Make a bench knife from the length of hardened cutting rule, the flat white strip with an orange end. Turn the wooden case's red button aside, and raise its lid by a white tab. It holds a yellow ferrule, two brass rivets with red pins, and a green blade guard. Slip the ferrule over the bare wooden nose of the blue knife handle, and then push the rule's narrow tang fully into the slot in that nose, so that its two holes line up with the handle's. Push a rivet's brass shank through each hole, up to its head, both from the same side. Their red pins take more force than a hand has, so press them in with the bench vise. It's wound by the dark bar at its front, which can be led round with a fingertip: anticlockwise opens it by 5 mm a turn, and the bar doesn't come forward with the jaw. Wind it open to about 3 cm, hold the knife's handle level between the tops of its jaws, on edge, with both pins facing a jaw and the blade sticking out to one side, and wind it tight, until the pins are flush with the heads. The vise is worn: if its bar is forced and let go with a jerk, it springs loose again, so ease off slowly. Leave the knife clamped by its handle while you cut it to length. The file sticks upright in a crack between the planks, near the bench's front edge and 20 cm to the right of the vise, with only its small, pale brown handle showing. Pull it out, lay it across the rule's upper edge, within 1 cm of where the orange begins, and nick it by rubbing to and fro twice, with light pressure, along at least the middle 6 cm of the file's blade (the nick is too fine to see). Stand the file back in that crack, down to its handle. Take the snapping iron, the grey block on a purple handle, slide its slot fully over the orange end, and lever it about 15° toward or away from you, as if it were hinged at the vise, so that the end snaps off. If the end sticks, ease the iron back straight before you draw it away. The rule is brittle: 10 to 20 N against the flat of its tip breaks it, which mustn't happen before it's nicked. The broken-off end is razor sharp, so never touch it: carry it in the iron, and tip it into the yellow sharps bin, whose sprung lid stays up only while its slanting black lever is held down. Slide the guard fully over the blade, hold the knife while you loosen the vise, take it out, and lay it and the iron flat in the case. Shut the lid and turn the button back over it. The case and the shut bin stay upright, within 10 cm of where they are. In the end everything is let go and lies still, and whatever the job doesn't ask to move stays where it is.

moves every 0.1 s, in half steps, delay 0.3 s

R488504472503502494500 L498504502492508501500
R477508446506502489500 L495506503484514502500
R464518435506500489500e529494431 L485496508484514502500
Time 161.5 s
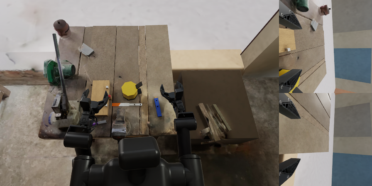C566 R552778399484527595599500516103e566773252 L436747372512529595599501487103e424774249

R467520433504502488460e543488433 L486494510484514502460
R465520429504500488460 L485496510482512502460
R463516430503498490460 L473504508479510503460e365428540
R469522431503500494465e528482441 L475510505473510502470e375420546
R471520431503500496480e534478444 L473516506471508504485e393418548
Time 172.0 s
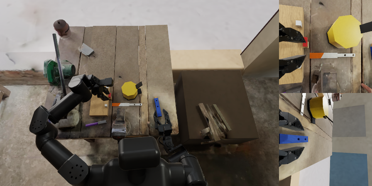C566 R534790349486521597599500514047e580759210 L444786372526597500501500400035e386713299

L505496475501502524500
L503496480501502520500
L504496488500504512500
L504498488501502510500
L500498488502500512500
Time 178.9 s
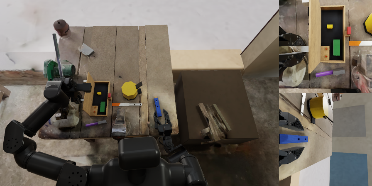C566 R534790349486521597599500514047e580759210 L403769359503600501499501400016e371699279

L498504498
L498504498
L498504498
L498504498
L492502499498500500490
L486502498
L490502499
L494500499
L496500499500498500515
L496500499500498500515
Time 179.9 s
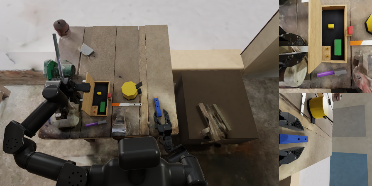C566 R534790349486521597599500514047e580759210 L401769359503600500499500400016e371699279

L498500500500500500513
L500498500500500500506
hold
hold
hold
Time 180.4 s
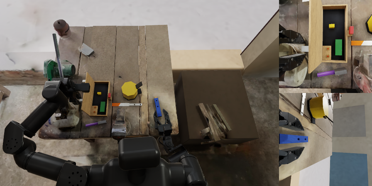C566 R534790349486521597599500514047e580759210 L401769359503600500500500400029e370699278

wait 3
L516462502505496495500
L532428504508492489500
L553434511515488482505
L567460511517486478505
L552480503512490484500
L552482503512488484500
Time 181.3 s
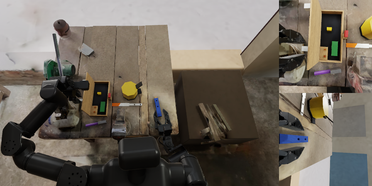C566 R534790349486521597599500514047e580759210 L405761359509600504505503400031e370698277

L564480505515484480500
L552484503510490485500
L550488505510486485500
L563490511513476480500
L561498512511472481500
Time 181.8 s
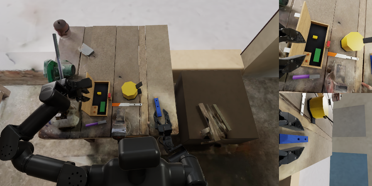C566 R534790349486521597599500514047e580759210 L420755361524595519519514403034e369698275

L548508515508470485500
L536520515504468488500
L526528516499466492500
L514536518497466494500
L509542519495466495500
